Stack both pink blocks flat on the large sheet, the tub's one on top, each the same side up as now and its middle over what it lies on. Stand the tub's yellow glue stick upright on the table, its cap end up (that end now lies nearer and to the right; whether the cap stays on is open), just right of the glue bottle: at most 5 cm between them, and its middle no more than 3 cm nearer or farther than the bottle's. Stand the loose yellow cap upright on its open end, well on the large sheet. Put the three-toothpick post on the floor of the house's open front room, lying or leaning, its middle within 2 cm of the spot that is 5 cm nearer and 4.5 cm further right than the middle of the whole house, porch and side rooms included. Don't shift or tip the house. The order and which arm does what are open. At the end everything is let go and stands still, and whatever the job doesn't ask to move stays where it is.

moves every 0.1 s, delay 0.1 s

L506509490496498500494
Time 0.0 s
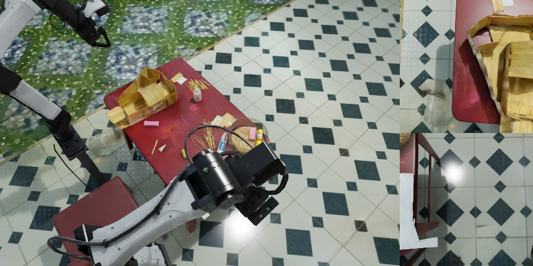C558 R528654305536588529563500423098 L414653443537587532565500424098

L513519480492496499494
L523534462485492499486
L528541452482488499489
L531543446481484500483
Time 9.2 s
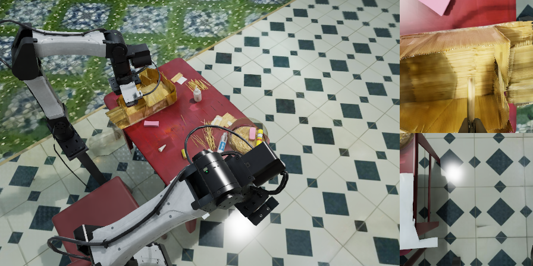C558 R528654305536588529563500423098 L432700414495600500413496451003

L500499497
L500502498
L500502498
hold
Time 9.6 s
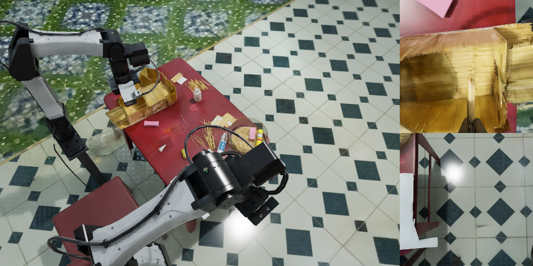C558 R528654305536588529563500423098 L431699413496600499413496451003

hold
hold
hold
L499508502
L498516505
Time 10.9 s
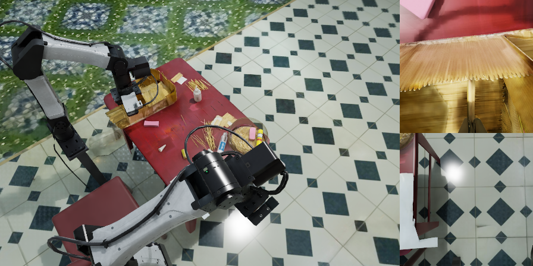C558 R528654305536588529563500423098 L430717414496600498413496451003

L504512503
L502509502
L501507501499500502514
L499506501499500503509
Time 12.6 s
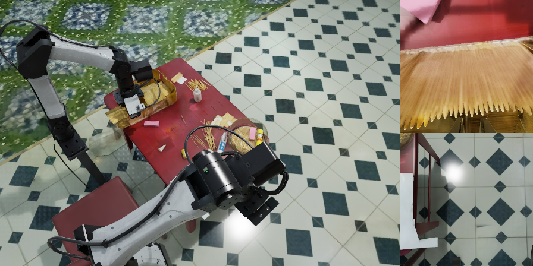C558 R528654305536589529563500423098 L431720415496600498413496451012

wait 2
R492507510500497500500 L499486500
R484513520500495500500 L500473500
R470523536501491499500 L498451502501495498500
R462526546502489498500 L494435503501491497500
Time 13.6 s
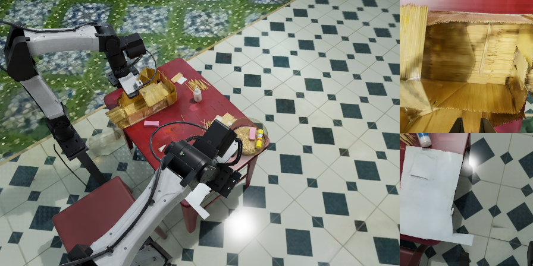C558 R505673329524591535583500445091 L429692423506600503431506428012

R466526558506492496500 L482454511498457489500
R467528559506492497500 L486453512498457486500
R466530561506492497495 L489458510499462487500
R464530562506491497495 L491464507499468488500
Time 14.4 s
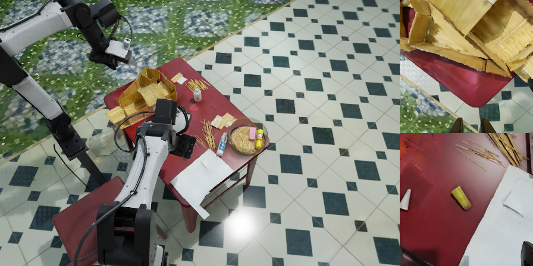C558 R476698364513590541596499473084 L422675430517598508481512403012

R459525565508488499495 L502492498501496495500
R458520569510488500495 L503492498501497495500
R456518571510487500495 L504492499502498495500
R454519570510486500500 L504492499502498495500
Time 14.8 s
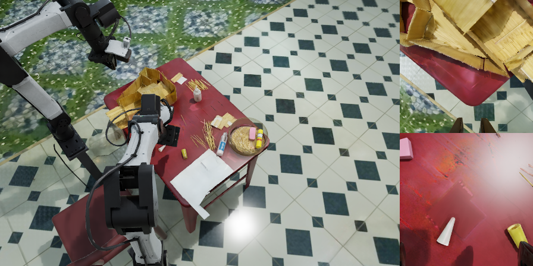C558 R463710382507589545599499485078 L422674429517598508483511402012

R460516560508486500500 L504493499502499495500
R465513550507488501500 L504495500501499496500
R476505536506491501500 L503498501
R482500528506493501500 L503500501
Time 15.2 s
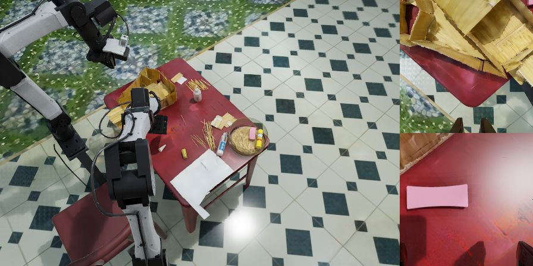C558 R453716395502588548600500496077 L422673429520598509485512402012

R489497517504495500500 L503501501
R492496512503496500500 L502501501
R494496509503497500500
R495497507502498500500
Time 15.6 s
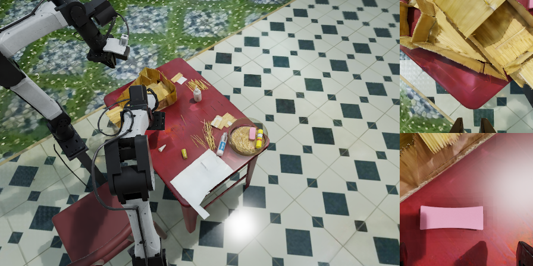C558 R452716397501587550600500498077 L422673429521597509485513402012

R495497507
R495497506
R496498505
R497499503
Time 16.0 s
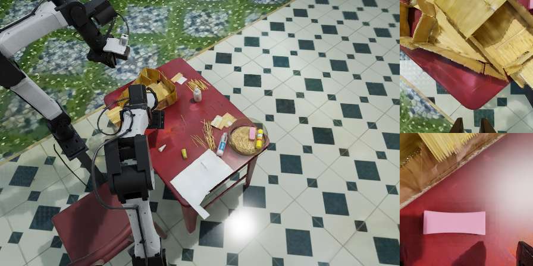C558 R451716398501586551600500499077 L423672429521597509485513402012

R499500502
hold
hold
hold
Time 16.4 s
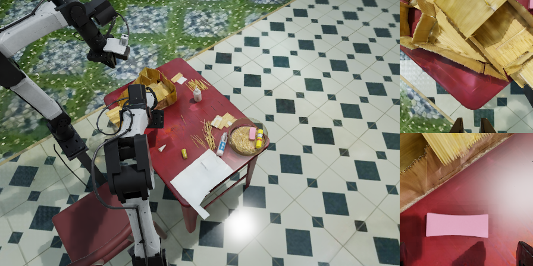C558 R451716399500586551600500499077 L423673429521597509485512402012

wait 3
R499507502501499500500
R498515505503499500500
R498524507
R498532505
R499530502
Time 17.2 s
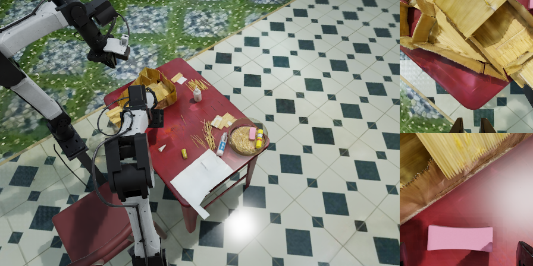C558 R450721402500584554600500500077 L423673429521597509485512402012

R500524500
R501515498
R501511498
R501510496
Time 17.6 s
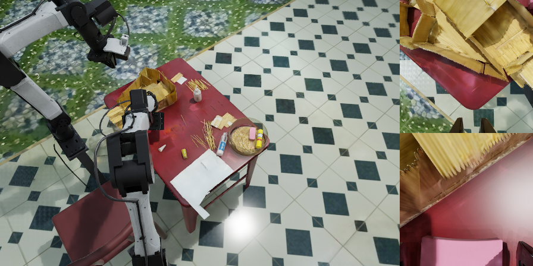C558 R450724404500584555600500500077 L423673429521597509485512402012

R501511494
R502511493498500499493
R502510493498500499493
R502510492
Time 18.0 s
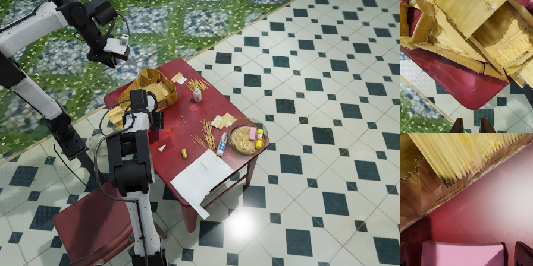C558 R450724404500583555600500500071 L423673429521597509485512402012

R501510492
R501508493
R501504497
R500501499500500500494
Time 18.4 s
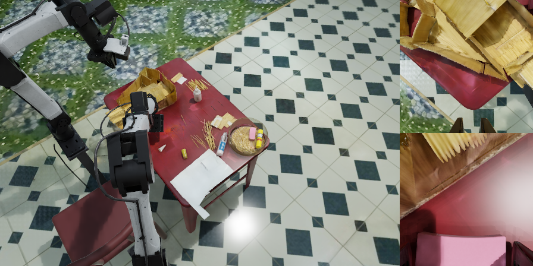C558 R450726402500584554600500501071 L423673429521597509485512402012

R500500500500500500494
hold
hold
hold
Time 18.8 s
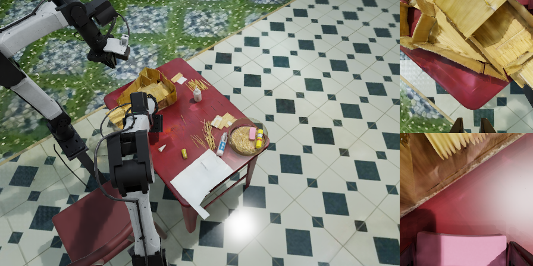C558 R450726402500584554600500501065 L423673429521597509485512402012

hold
R500500500500500500480
R500500500500500500480
R500500500500500500489
R500500500500500500490
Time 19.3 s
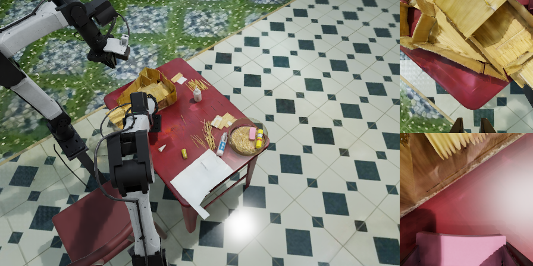C558 R450726402500584554600500501055 L423673429521597509485512402012

R500500500500500500490
R500500500500500500490
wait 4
R500486499
R501471499
R502446497
R503421496500499500490
R517417481500496499490
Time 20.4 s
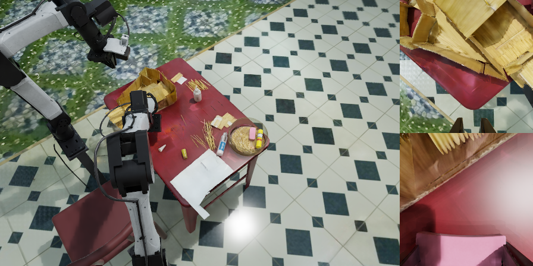C558 R450722401500587550600499501055 L423673429521597509485512402012

R531426465499493498490
R544460443494490498490
R554491433491489497490
R554510430490487498490
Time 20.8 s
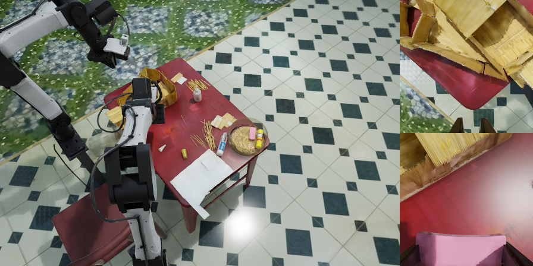C558 R461704389498587550600498507055 L423673429521597509485512402012

R548512433493484500490
R544504439498483502490
R542498443503482503490
R541496445506482503490
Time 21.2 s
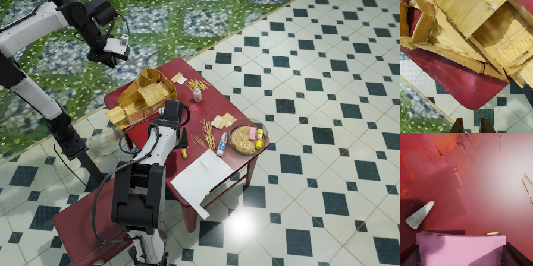C558 R479712367493592539598500517055 L423673429521597509485512402012

R540498446508482503490
R540500446511482503490
R539502447512482502490
R530505457513484501490
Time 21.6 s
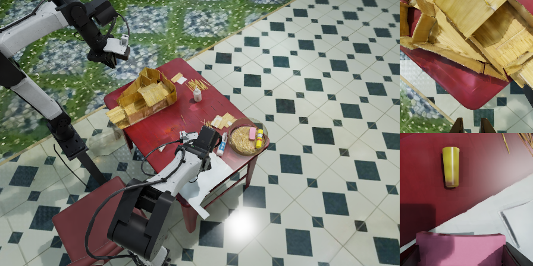C558 R496716347485590542596504526055 L423673429521597509485512402012

R521506468513484501490
R507506483511487500490
R499504495509489500490
R495502501506492501490
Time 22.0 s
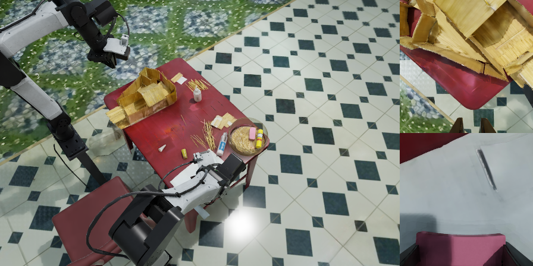C558 R503720338482586547593500536055 L423673429521597509485512402012

R495499502504495502490
R495497501503498503490
R495497500502499503490
R495497500502499503490
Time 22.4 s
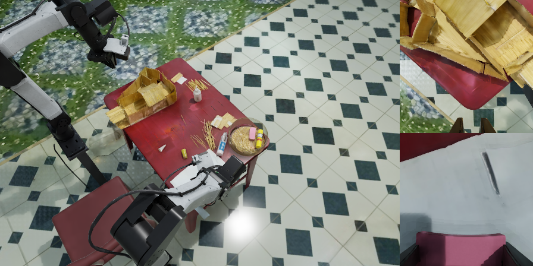C558 R503720339481585549592499539055 L423673429521597509485512402012

R495497499501499503490
R495498499501500503490
R496498498
R497499498
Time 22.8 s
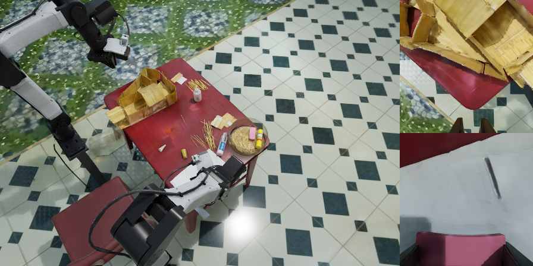C558 R502720339479584550592500540055 L423673429521597509485512402012

R499499498
R500499499
hold
hold
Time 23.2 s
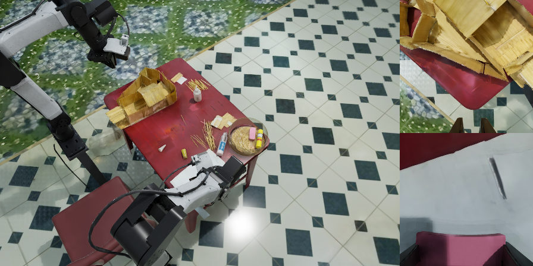C558 R501720338478584549592501540055 L423673429521597509485512402012

hold
R501498500
R501498500
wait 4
R501506500
R501512500
R501516500
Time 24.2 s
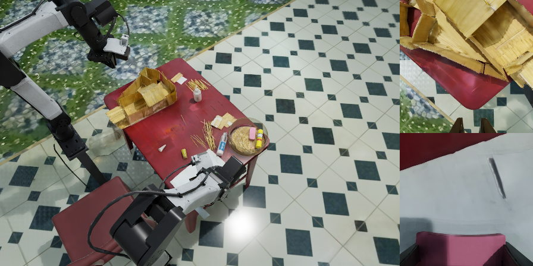C558 R501720338478584550592501539055 L423673429521597509485512402012

R501518501
R502516502
R503514503
R503510503
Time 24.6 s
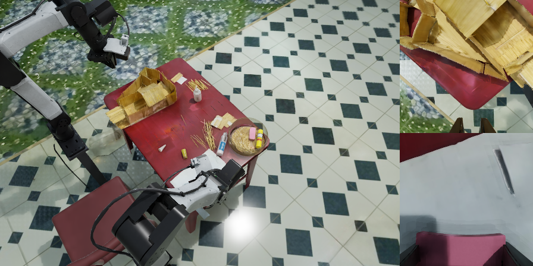C558 R501723338478584550592501539055 L423673429521597509485512402012

R503508503
R501507501
R501507501
R500507500
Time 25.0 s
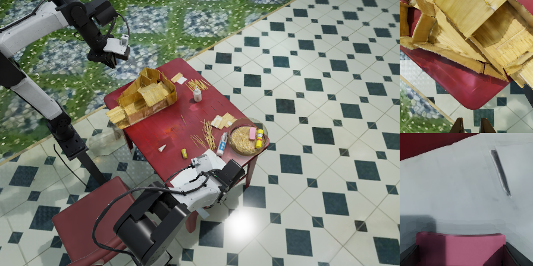C558 R501724338479584550592500539055 L423673429521597509485512402012

R500507500
R500506500
R500503500
hold
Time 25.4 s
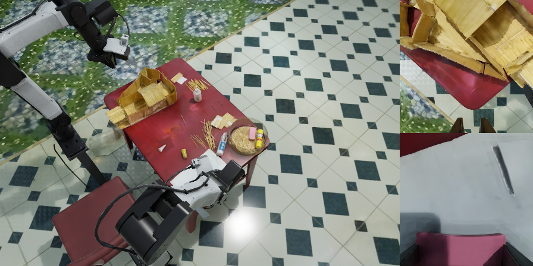C558 R501725338478584550592501539055 L423673429521597509485512402012

hold
hold
R500500500500499500521 L511501493506503496500
R500500500500499500521 L522502485512506493500
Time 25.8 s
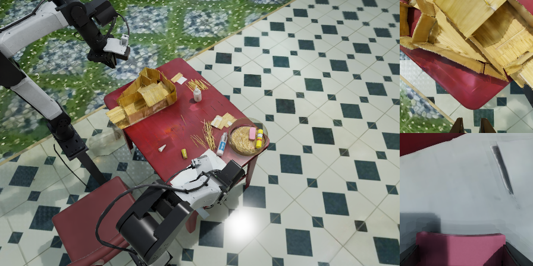C558 R501725338478584550592501539060 L423673429520597509484513402012

R500500500500499500515 L541501473520509484507
L555495469527510475507
R504486499499502500500 L565491470529508467510
R507473498497504500500 L573488473528505461506
